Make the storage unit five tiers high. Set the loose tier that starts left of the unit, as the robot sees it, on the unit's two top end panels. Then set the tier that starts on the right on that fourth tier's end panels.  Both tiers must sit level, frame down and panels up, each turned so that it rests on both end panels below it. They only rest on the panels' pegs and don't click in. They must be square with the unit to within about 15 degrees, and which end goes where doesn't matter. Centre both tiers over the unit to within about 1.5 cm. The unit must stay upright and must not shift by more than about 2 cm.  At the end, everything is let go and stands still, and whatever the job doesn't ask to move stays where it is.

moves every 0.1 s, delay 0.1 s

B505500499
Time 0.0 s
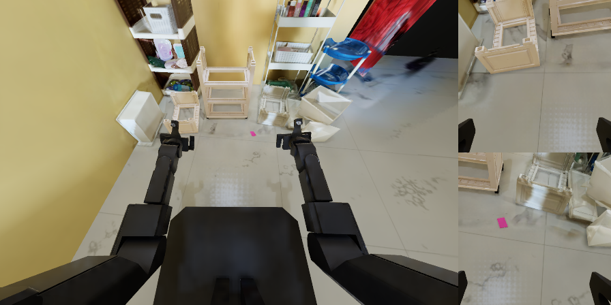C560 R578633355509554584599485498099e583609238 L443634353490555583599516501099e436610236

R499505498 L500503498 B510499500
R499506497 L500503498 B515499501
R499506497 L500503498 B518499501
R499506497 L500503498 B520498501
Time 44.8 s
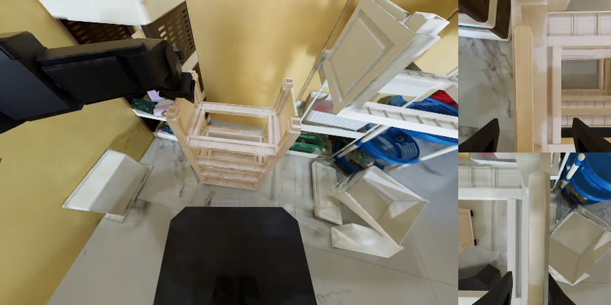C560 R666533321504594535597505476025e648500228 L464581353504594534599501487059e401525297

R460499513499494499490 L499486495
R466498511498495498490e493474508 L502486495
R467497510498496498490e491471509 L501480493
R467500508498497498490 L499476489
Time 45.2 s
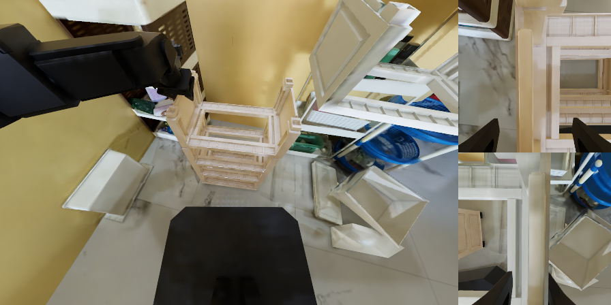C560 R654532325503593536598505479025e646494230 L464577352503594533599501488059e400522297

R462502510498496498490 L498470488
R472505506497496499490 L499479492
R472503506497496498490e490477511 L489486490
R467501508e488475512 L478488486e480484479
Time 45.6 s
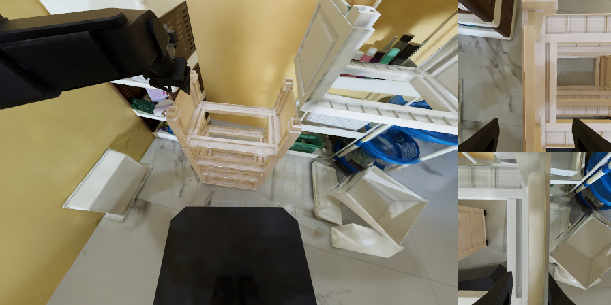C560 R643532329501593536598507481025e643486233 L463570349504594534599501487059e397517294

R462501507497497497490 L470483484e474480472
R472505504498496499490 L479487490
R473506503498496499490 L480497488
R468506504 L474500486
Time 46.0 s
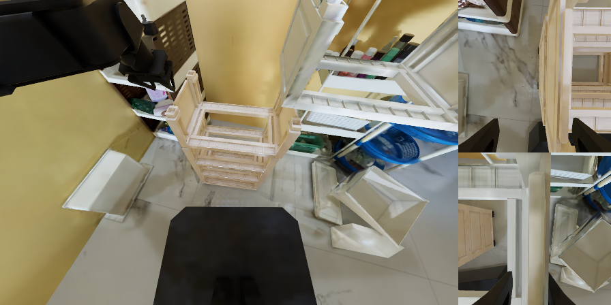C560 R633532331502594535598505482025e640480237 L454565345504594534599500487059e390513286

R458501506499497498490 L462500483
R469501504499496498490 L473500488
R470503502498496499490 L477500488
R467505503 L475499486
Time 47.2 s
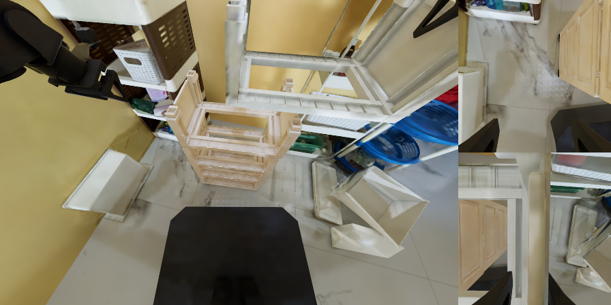C560 R597530337502593536599503485025e631471254 L423564333504594534599500486059e374511256

R467508501 L482499493
R462503503499496498490 L485499496
R460503504e489505530 L494499499
R466505504e493512530
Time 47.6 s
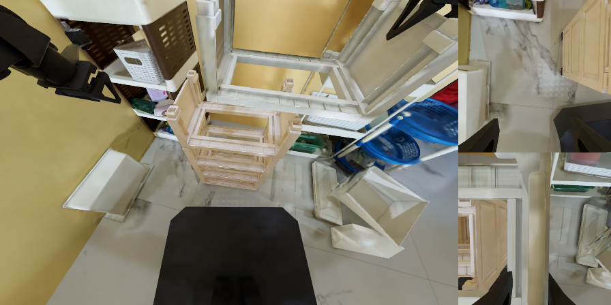C560 R585530339503593536599503484025e627472263 L419564332504594534599500487059e372511253

R464509503498497502490
R463507502
R464502505
R467504504499497499490e486510529
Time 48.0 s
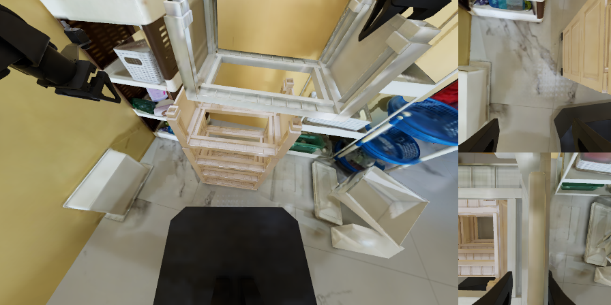C560 R571532340501594535599504486025e623475273 L419564332504594534599500487059e372511253

R474505503e490515527
R474508502
R478506501
R484501502
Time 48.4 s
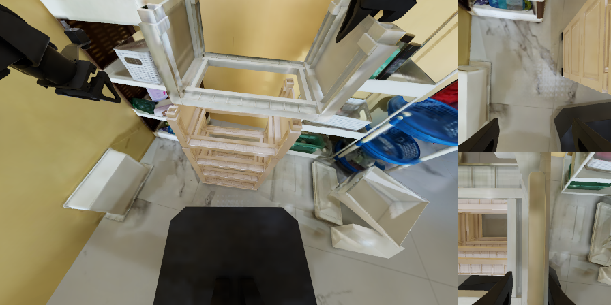C560 R563532340502594534599503486025e619478281 L419564332504594534599501487059e372511253

R487503502e496512514
R490506502e497515515
R487508501 Le501495500
R489507499 Le501494500
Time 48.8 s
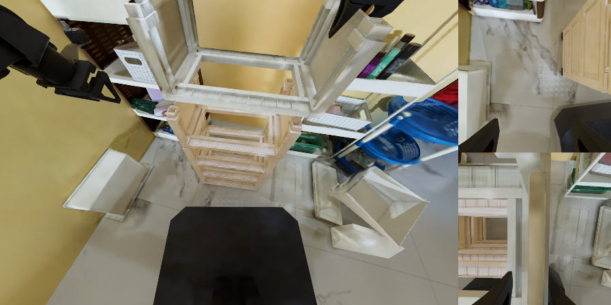C560 R559533341502594534599503486025e617480285 L418564332504594534599501487059e373511252

R489501501
R490503501
R491504501e495508510
R494505501e497508508
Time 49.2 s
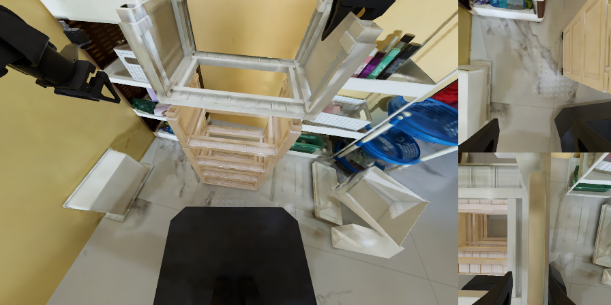C560 R556532341502594534599503487025e615480287 L418564331504594534599501487059e373510252

R496504501
R498505500
R499504501
R499503501
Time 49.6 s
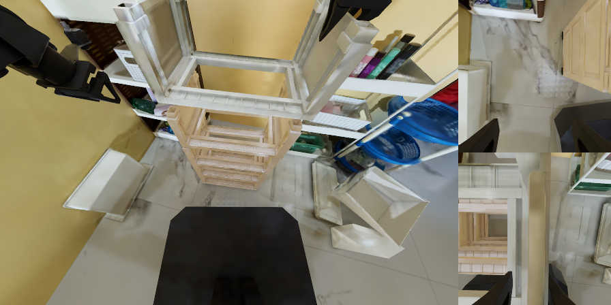C560 R556533341501594534599504487025e614481288 L418564331504594534599501487059e373509253

R499504501
R499504501
R499503500
hold
hold
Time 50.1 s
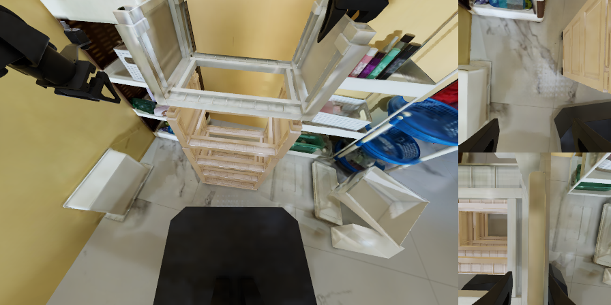C560 R555533341501594534599503487025e614482289 L418564331504594534599501487059e373509252

hold
R499508499501501500490
R497513498
R494513496
R493510495
R493506496
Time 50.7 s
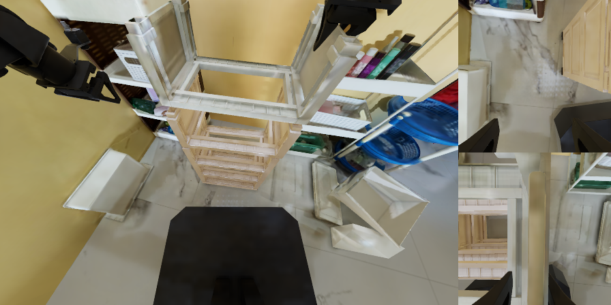C560 R556538342502594534599503484025e614485291 L418564331504594534599501487059e373509252

R494505496502498500490
R495505496
R495505496
R496504497
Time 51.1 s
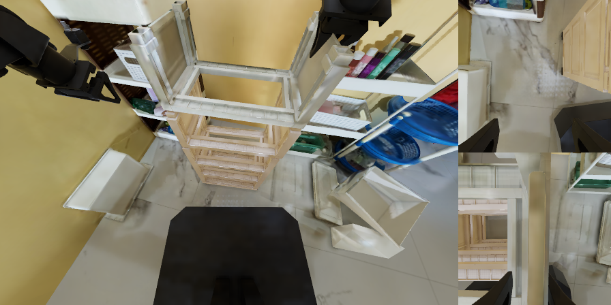C560 R555541341503594535599503484025e614487292 L418564331504594534599501487059e373509252

R496506497
R496504497
R497503497
R497503497
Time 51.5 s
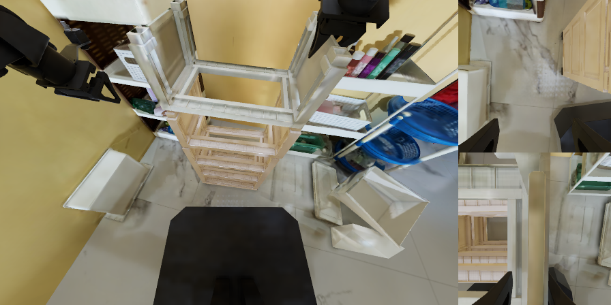C560 R555541342502593536599504484025e614488292 L418564331504594534599501487059e373509252

R497503497
R497503497
R498503497
R499503497
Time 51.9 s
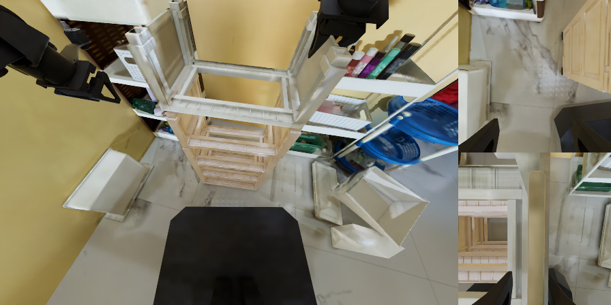C560 R554541341502593537599504485025e614488293 L418564331504594534599501487059e373509252

R499503498
R500503499
R500503499
R500503499
R500502499
R500502499
R500502499
R500502499
R500502499
R500502499
R500502499
R500502499500500500536
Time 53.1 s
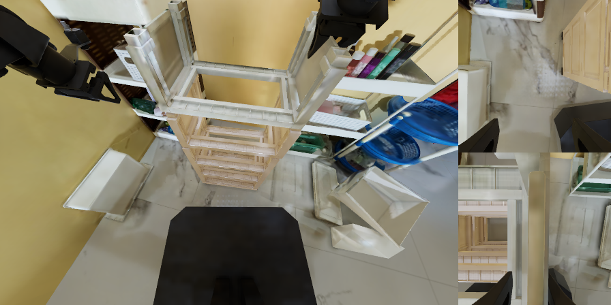C560 R554541341502593537599504486025e614489293 L418564331504594534599501487059e373509252

R500502499500500500536
R500501500499500500531
R501494502501501500511
R502495503
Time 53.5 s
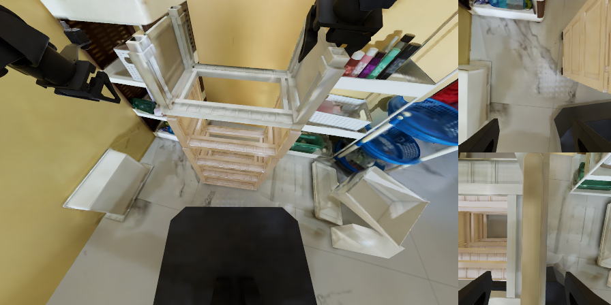C560 R553543340501594535599504487059e614490293 L418564331504594534599501487059e373509252

R501495503
R501497502
R500498501
hold
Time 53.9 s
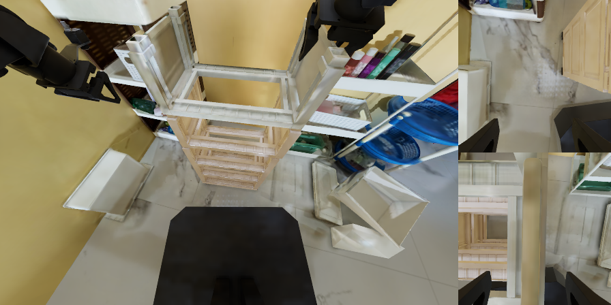C560 R554542340501593536599504487060e614489293 L418564331504594534599501487059e373509252

hold
hold
hold
R500493497
R500486495
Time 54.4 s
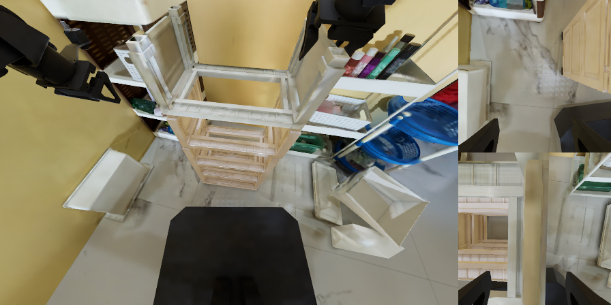C560 R553541340502593536599504486060e614487292 L418564331504594534599501487059e373509252

R500474491
R500468487
R512468482
R524473477
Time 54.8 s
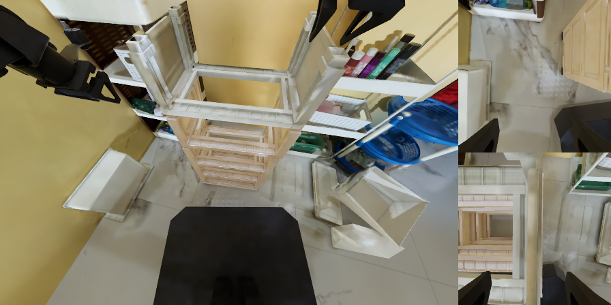C560 R553528336501593537599504486060e616480286 L418564331504594534599501487059e373509252

R535488475
R540498478
R537504479
R533504481
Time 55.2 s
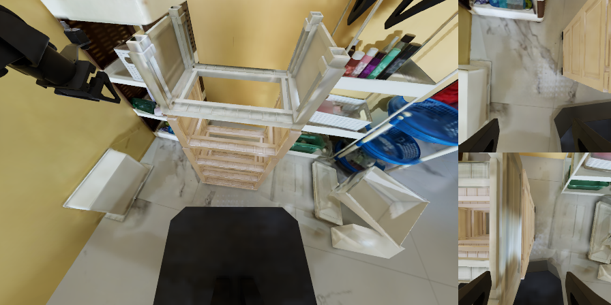C560 R566524328501593536599504487060e624476273 L418564331504594534599501487059e373509253

R528501484
R522503487
R518503489
R515504491
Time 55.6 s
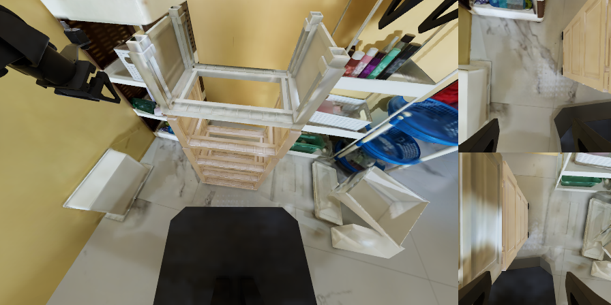C560 R574523323502593537599504486060e630477264 L418564331504594534599501487059e373509252

R513503492
R511504493
R511503493
R511504493e506500485
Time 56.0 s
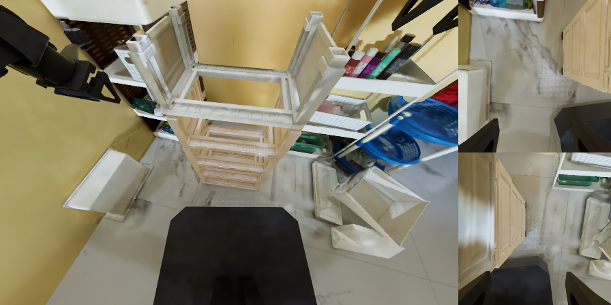C560 R577523322502593537599503486060e632477260 L418564331504594534599501487059e373509253

R511504494e506499485
R510503493
R508504495
R505504496
